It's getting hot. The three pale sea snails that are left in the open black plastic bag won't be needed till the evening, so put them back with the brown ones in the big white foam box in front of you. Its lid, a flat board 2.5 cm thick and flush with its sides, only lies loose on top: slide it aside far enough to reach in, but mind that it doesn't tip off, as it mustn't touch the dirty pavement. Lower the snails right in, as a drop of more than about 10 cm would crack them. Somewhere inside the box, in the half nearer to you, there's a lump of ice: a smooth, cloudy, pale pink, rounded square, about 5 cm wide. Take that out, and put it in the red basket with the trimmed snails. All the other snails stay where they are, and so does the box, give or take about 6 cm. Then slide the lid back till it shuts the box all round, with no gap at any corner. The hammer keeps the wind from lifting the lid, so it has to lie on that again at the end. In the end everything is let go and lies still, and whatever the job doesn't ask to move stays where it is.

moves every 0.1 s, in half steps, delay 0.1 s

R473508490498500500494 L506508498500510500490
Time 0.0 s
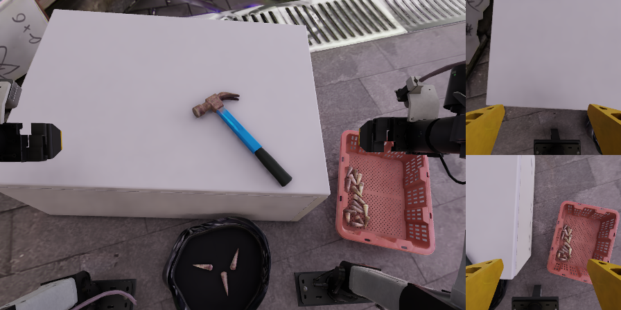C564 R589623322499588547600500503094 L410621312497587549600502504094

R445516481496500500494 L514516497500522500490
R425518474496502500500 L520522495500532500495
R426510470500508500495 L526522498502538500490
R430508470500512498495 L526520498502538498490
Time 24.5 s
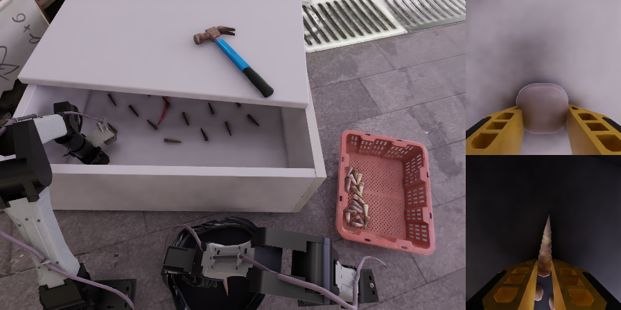C564 R496723262501600500514500599014 L401723347513599506579494439041

R494504506500498500486 L500502496498500500460
R494504508500500500486 L500502496
R494504508 L500502496
R494504508
R494504506
R494504506
R494504508
R494504508
R494504508
R494504506
R495456510500502502490 L508476494
R495406514500506502490 L517452489498496500490
R495382524500508506490 L527442488
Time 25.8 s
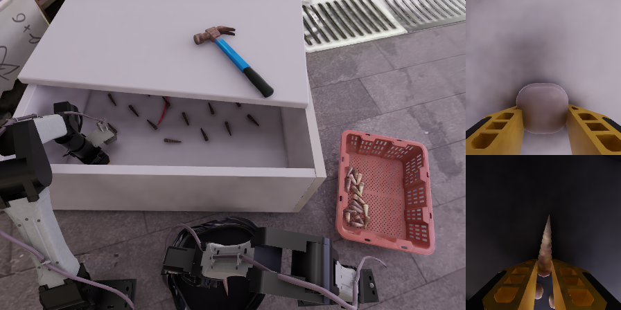C564 R498722262505600499513500599014 L401723346513599505579493439041

R468368536503512522490 L530436496504494502490
R463374544504514526490 L538430502508494504490
R476404535503512518490 L530436506508496504490
R484410537503512516490 L534446504506494504490
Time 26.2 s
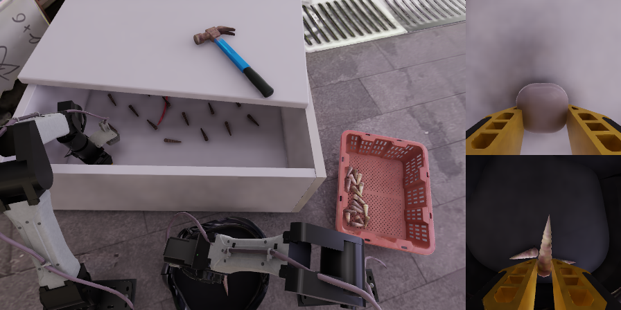C564 R499707265504600499517500599014 L405719344514599502580490441041

R489404543503514516490 L536456502506494504490
R491390552503516518490 L546460499504494504490
R481402543503514520490 L538460502506496504490
R483404543503512520490 L536460506508494504490
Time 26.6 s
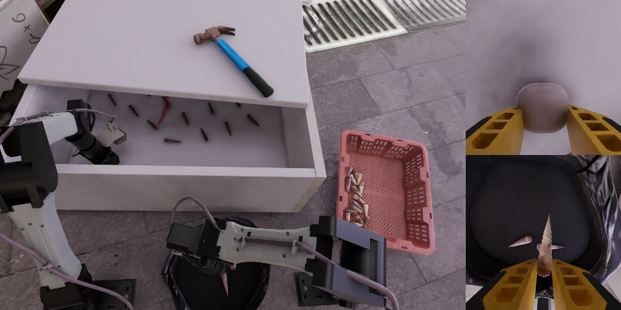C564 R501697270503600499524500597014 L412717343514599501581489442041

R493402544503514518490 L536460504508494504490
R499392550503516518490 L544460503506494504490
R489404543505512520490 L536462506508494504490
R491404544505512520490 L536462506508494504490
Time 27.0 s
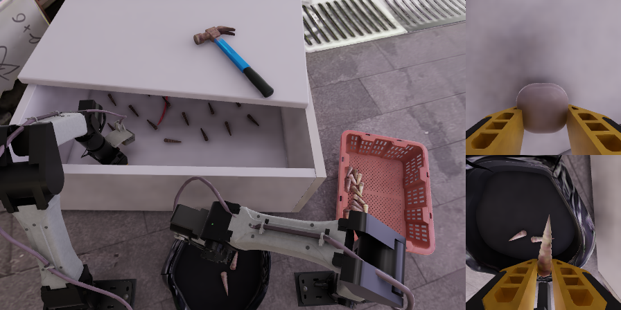C564 R503686276501600500531500595014 L418717342513599499581489443041

R499404544503512516490 L538462504508494504490
R505392552503514518490 L544462507510494505490
R497404544505510520490 L538462508510494505490
R499406544505510520490 L536462508510494505490
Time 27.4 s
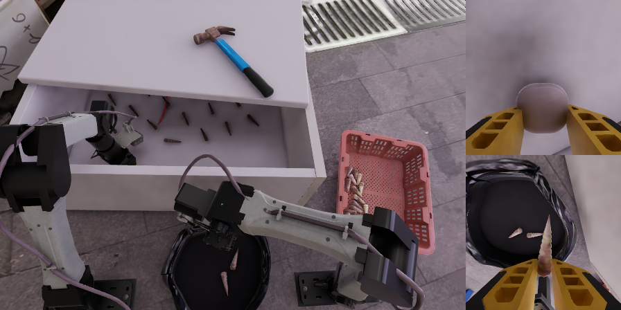C564 R505676282499600500538500593014 L425716341513599498582488444041

R505404546503510518490 L536462508510492505490
R509396555503514518490 L544462509510494503490
R503408544505510520490 L535462510510494503490
R505412546505510520490 L537462510512494503490
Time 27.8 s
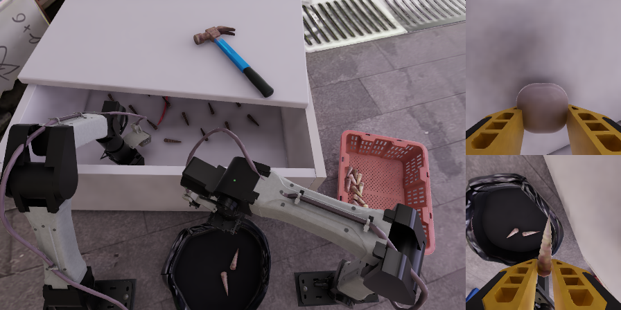C564 R507666289497600501544500590014 L431716340512599498583488446041

R511412551503512516490 L539462510512494503490
R514406563503514516490 L548462509510494503490
R507426550503510516490 L538462508510494503490
R509448557501510512490 L535462510510494503490
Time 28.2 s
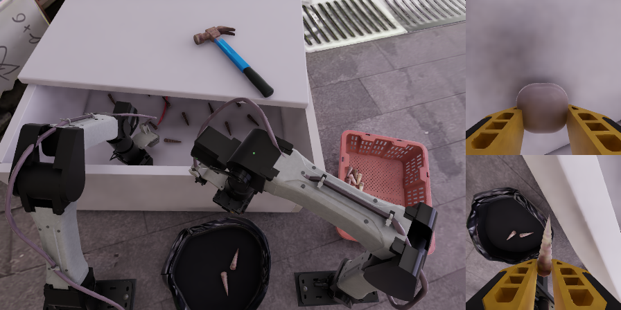C564 R509654298492600504551501586014 L438716340512599497584488447041

R516462563498512508490 L537462510510492503490
R519462579498516508490 L547462511510494503490
R514466561499512510490 L539462512510494503490
R512478561499512510490 L539460514512494503490
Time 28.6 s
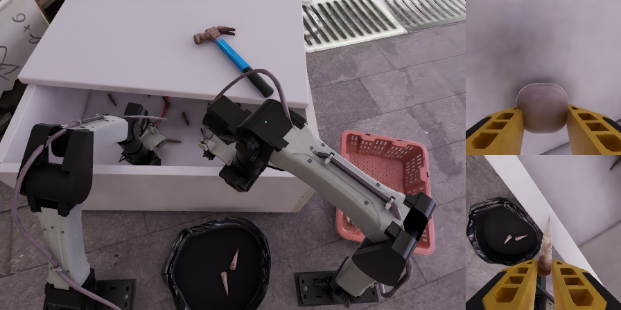C564 R512650308492600504559502581014 L444716339512599497585488448041

R516490565498512508490 L539460518512494503490
R521498579496516506490 L547460519512494503490
R518496561498512506490 L539460520512494501490
R517512549498512506490 L541462520512494501490
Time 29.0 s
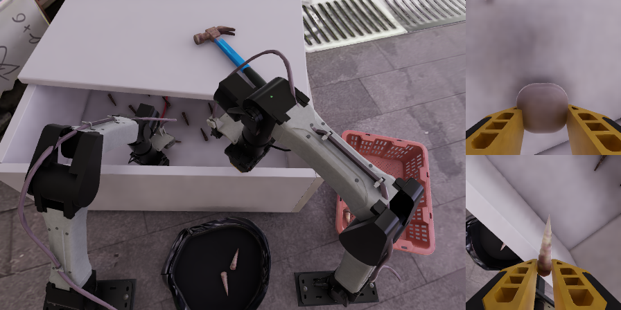C564 R516652320492600503566503575014 L451716338511599497586489449041

R517524545496512506490 L543464519510492501490
R521542553494516504490 L551466517510494501490
R520540539492514502490 L541470514508494500490
R520548527492514500490 L537474510506494502490
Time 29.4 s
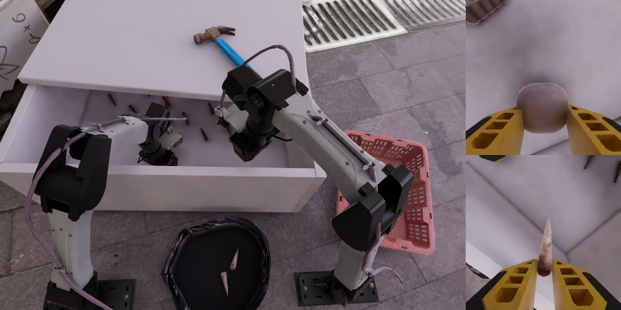C564 R518657328493600502571504570014 L457714339511599499586490451041

R521558519492514500490 L540478508506494502490
R527572520490518497490 L550480509506494502490
R525560513490516497490 L540484506504494502490
R526560508492516498490 L538484506504494502490
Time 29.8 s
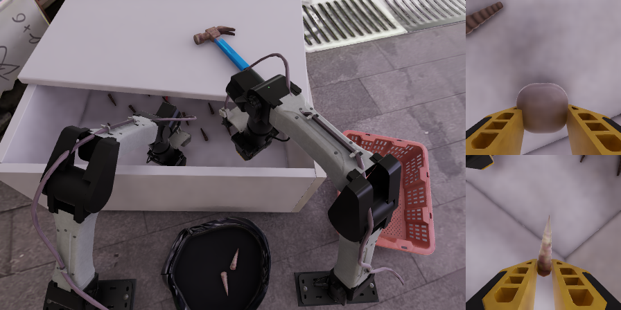C564 R521668332495600500575504566014 L464713339511599499587490452041

R524564507494518498490 L540484508504494502490
R530576506492520498490 L548484507504494502490
R528560504492518498490 L542484506506494502490
R530562500492518496490 L540484506506494502490
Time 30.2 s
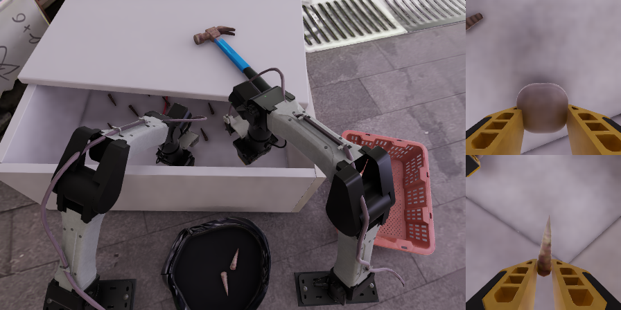C564 R523679333496600498580505560014 L470713339511599498588489453041

R526564498496518496490 L542484508504494502490
R530578494494520496490 L548484509504494502490
R531562492494518496490 L540484506506494500490
R530562494494518494490 L538492506506494500490
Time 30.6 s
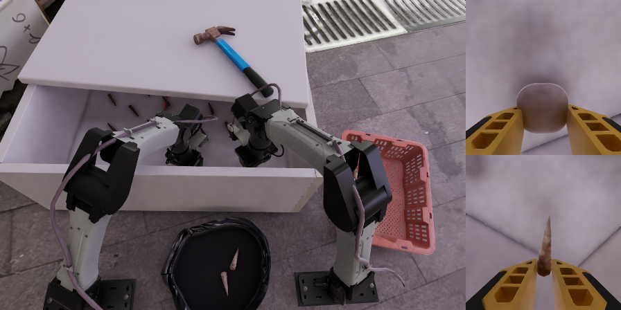C564 R526691332497600496584504554014 L477713338511599498589489455041

R528564498496518496490 L538500508506494500490
R530574496496518494490 L541506510504494502490
R531562492494516494490 L536502508504496502490
R526552494494516494490 L527502512506496500490
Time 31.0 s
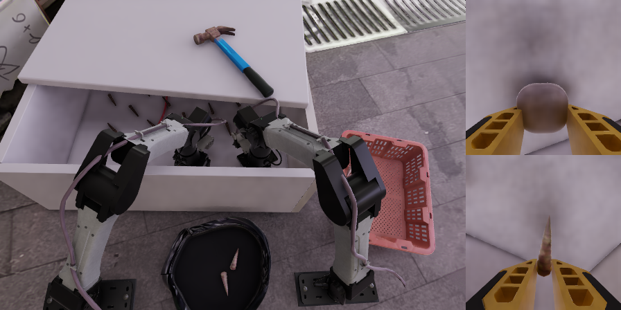C564 R528703331499600494587503549014 L482716338511599497589489456041

R520544499498514496490 L517502513506496500490
R520542501498514498490 L513504513506498500490
R520536499496512498490 L513502513508498500490
R518524501496510498490 L515496515508500500490
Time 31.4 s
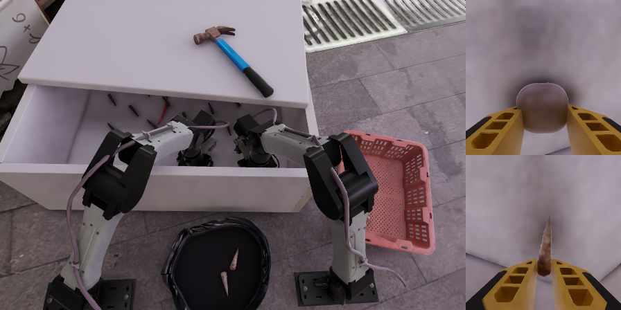C564 R529711331501600493590502544014 L484719338510599496590489458041

R516518501498508498490 L515492515508500500490
R514516503498508498490 L513494515508500500490
R514516503498508498490 L511494513508500500490
R514518503498508498490 L511496511508500500490
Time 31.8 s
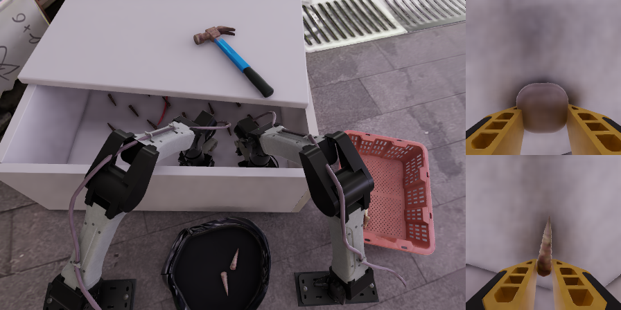C564 R530714330502600492591502542014 L485720338510599496590489458041

R514516505500508500490 L511500511508500500490
R514516503500508500490 L511502511506500500490
R516510501498506498490 L510502509
R516506501498506498490 L510502507
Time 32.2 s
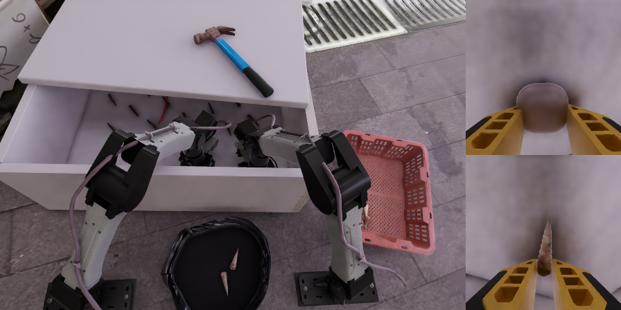C564 R530717331502600492591502541014 L485720339511599497590489458041

R514502503 L508502504
R512500503 L508502504
R512500503 L506502502
R512500503 L506502502
R512498503 L506502502
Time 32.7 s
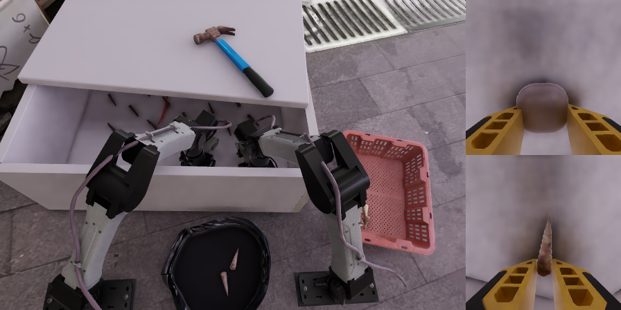C564 R531718331502600492592501540014 L486720339511599498590489458041

R508498500 L506502502
L504502500
hold
hold
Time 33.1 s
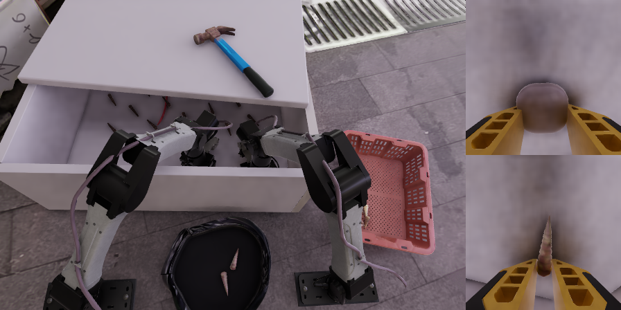C564 R532718331502600491592501539014 L486720340510599499590490458041

hold
hold
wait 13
R498498502500500500520 L500500498500500500527
R498498502500500500520 L498500498500500500527
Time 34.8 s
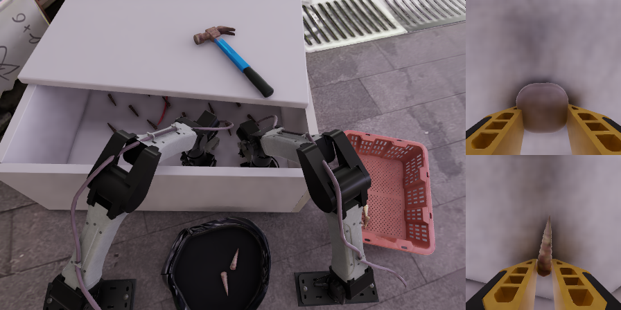C564 R532718331502600491592501539016 L486720340510600500590491458043

R498498504502500502516 L498500498500500500523
R498498504 L490500499
L488500499
L488500499
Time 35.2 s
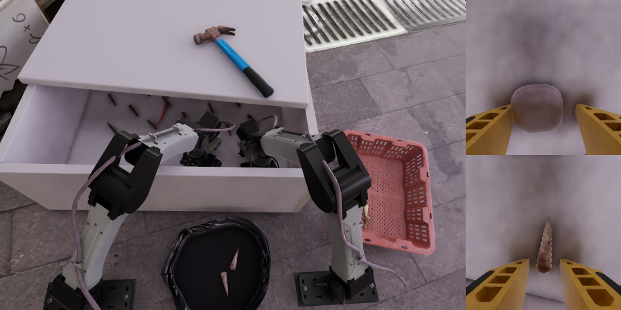C564 R532718331502600491592501539033 L488720340510599500590491457067

R498490502 L484470497500490500500
R500480502 L480440493500482498500
R498472504 L475414490502474498500
R498476504 L482408501506476494500
R496476508 L487386509510474493500
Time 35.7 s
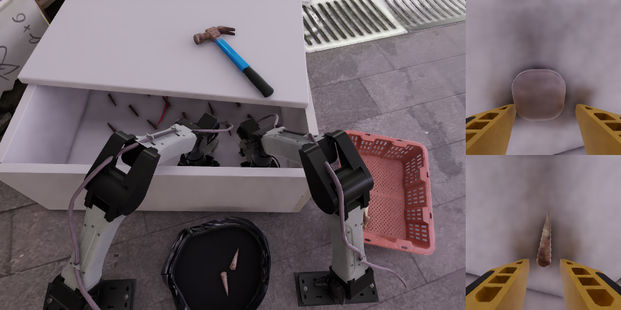C564 R532716330502600491592501539033 L486718337509600498592491463067

R496474508 L486376507510472493500
R495468512 L482370503510470495500
R491470516 L486390507510474495500
R481474523506496504500 L486392507510474497500
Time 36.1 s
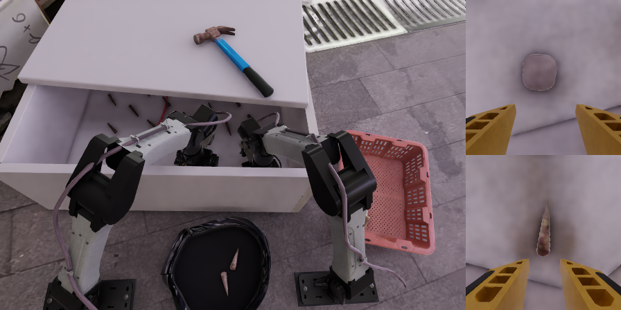C564 R533713329503599490592501539033 L485705336511599502596490473067

R471478524506490506500 L484390503508474496500
R462482526506486506500 L486374507510472497500
R467488520504486506500 L491380519516478495500
R465492516504484504507 L497372524518480495500
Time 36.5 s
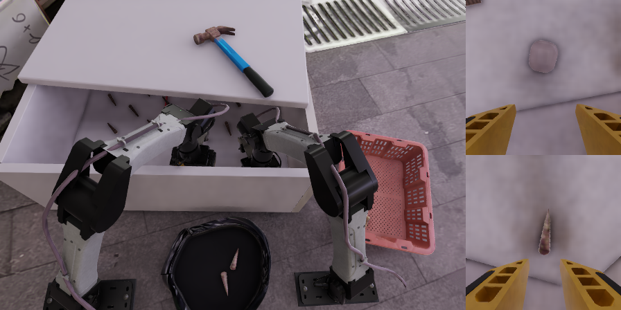C564 R532710332502600492592501540033 L483695333510600500598490484067

R461498510502482504507 L497370518516482497500
R455500507502480504500 L497364516514482499500
R460504506500482504500 L499378518516486497500
R462508502498482502500 L504378506518490495500
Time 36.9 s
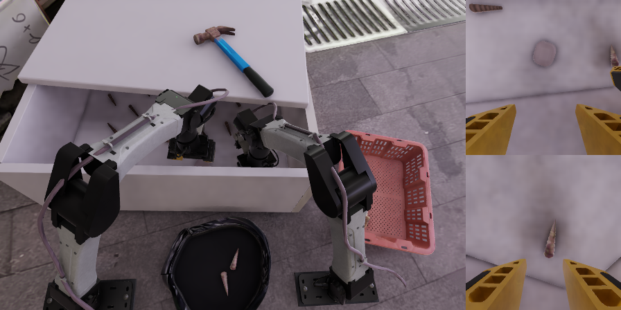C564 R528708334500600495589502545040 L483683334508600501599492492067

R462510502498482502500 L505378490518492497500
R458514502498480504500 L505368482518492499500
R462518498498482502500 L505380490520492497500
R462518498496482502508 L503384484520492497500
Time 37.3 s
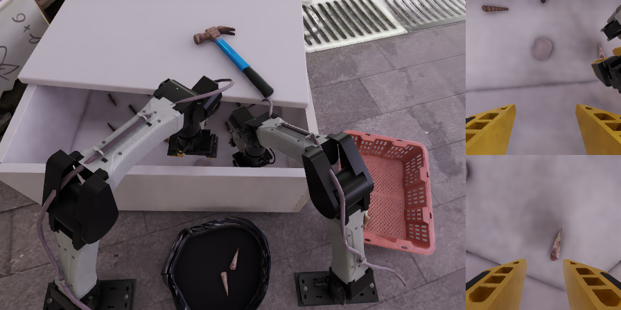C564 R525706336499600497587502549040 L485673331506600502600494494067

R460516498496480502508 L500388470518492499500
R456516501498478504500 L502382458518492501500
R460516498498482504500 L502394470518494497500
R460518498496482504500 L502408460518492497495
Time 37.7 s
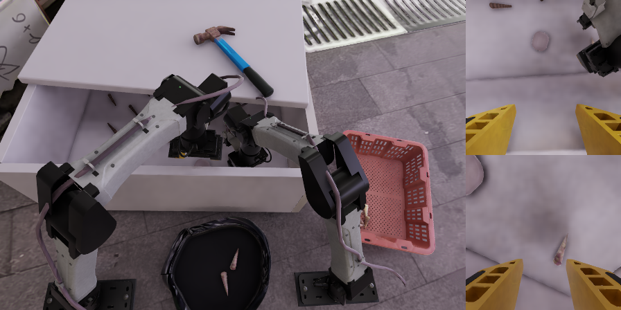C564 R521705337498600498583502556047 L487661324504600505600497495067

R458518498496480504500 L499424446516492497495
R454516497496478504500 L502428424514492499500
R460518494496480502500 L494440438512492499500
R458518494496480502507 L490460437510490501500
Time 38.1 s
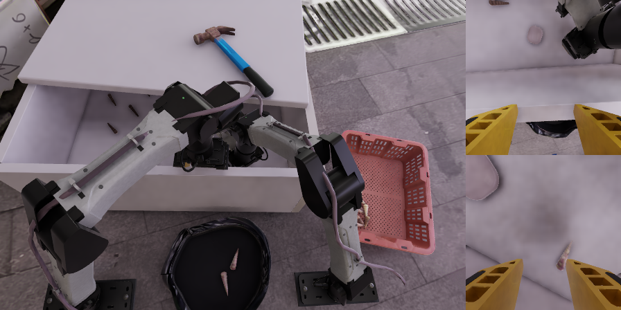C564 R518705338497600499579503561047 L492654315504599509600496495063

R458518496496480502507 L488480433506488502500
R454518497496480504500 L493488419506488502500
R460518496496482504500 L495482442508490498500
R460518494496482504500 L495490448508490496500
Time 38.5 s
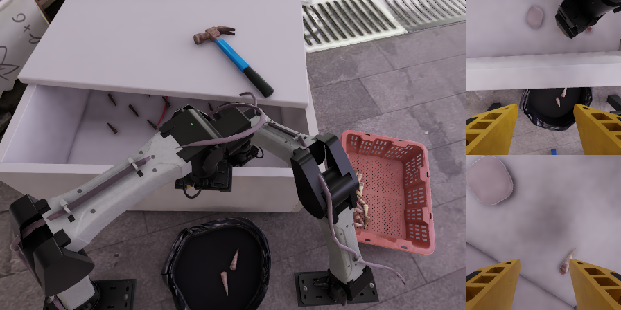C564 R514704339496600500575503566054 L493655303501600508600500497063

R458518494496480504500 L495502450508488496500
R454518495498478504500 L498516436506490498500
R458520494496482502500 L495504452506490498500
R460520492496482502508 L495508456506490498494
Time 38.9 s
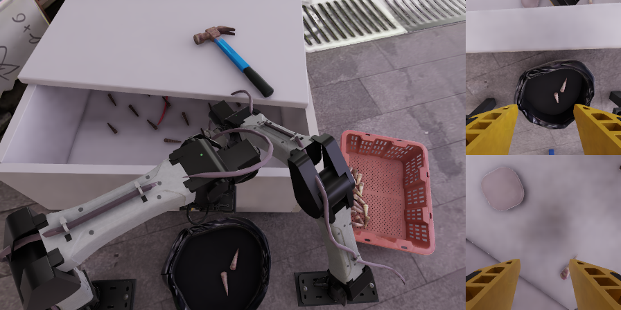C564 R510703339494600501571503570054 L495661293500600508600501498063

R458520494496480504508 L497514456506490496494
R454518493496478504500 L499526446504490496500
R458520492496480504500 L496512460504490496500
R458520492496480504500 L496514462504490496500
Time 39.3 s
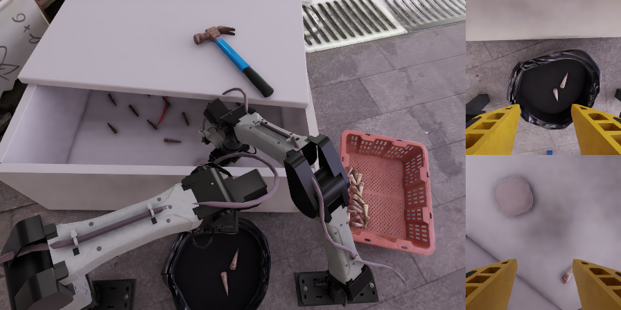C564 R507702340493600501566504575061 L497669284498600507600502500057

R458520492496480502500 L502522460504490494500
R454520493496480504500 L503532450502492496500
R458520492496482502500 L498520464500492496500
R458522492496482502507 L500524466500490496500
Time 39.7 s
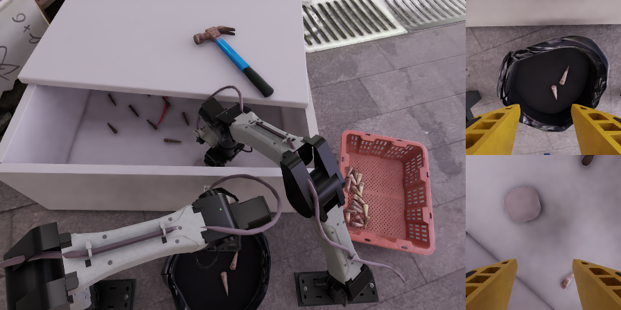C564 R503701341492600502562504579061 L499676276498600507600502501057

R458522492496480504507 L504534464498490496500
R454520493496478504500 L505546452496492498500
R461522490496480504500 L500536462496492500500
R458522492496480504500 L500542464496492502500
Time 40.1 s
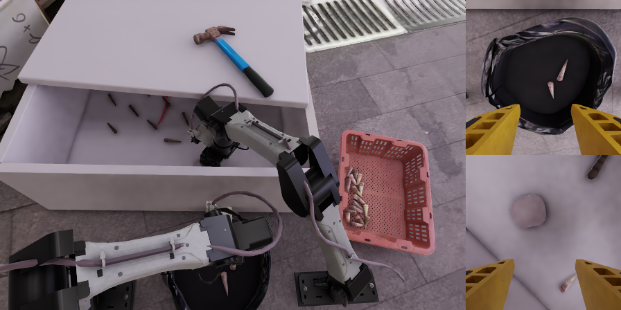C564 R500701342491600502557504582068 L502684269500600506600500503057

R456522491496480504500 L506546462496492500500
R454522493496478504500 L507556456494492502500
R459522490496480502500 L498544464494492502500
R461524488496482502508 L498534472494492502500
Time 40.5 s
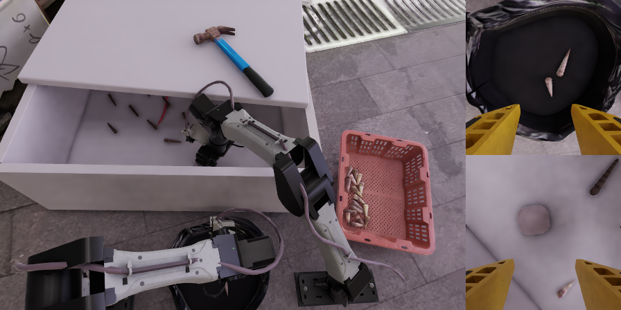C564 R496700343489599502551504586068 L504694262500600504600500504057

R465524488496484502508 L501526476496494500500
R467526488494484502500 L501526478496494500500
R469526488494486502500 L497522480
R469526488494486502500 L497516486
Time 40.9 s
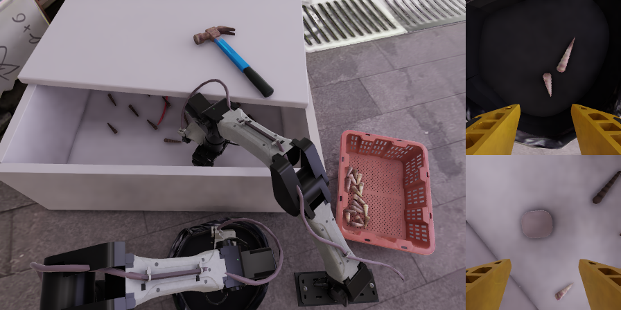C564 R493699343488599502547504588075 L505700258499600502600501505057

R471526486494488502500 L497510488
R471526484494488502500 L497508490
R473526484494488502500 L496506492
R473528484494488502500 L496506494498496500500
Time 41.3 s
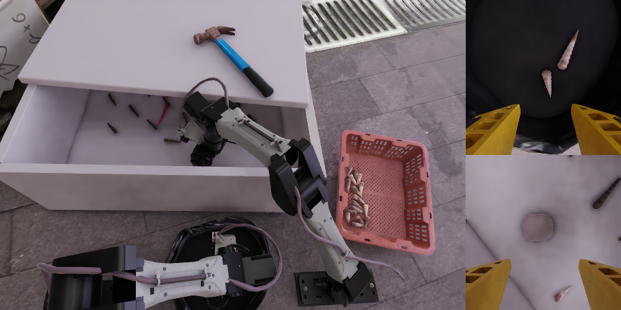C564 R492699344488599502545504589075 L506703256499600501600501506057

R473528484494490502500 L496506494
R475528485494490502500 L496502496
R477528483494490500500 L496498498
R479528483494492500500 L496494500
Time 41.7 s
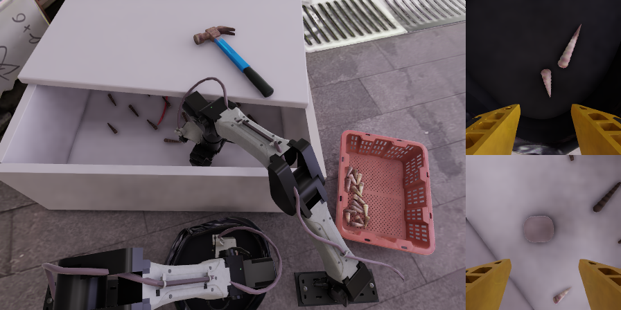C564 R491699344487599502544504590075 L506705254499600501600501507057

R479528485494492500500 L496492502
R479528485494492500500 L496492502
R485526485494494500500 L496492502
R491514489 L496492502
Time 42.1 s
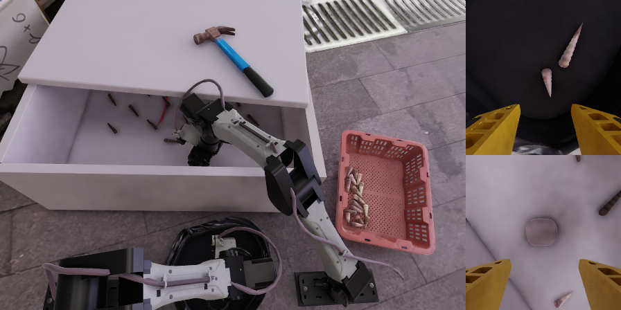C564 R490702343487599500542505591075 L506706254499600500600501507057

R494502498 L498492502
R498496502 L500490504
L502490504
L504490502
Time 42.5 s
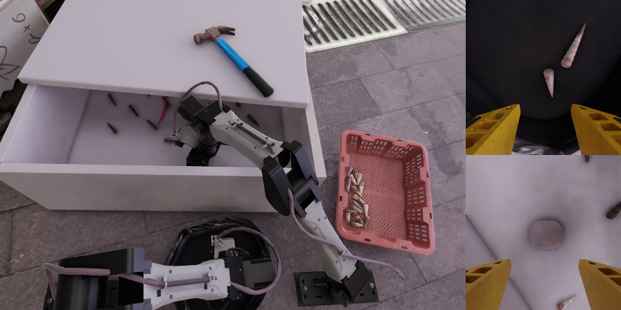C564 R488702342487599499540507591075 L505706254498600500600502507057

L504492502
L502494502
hold
hold
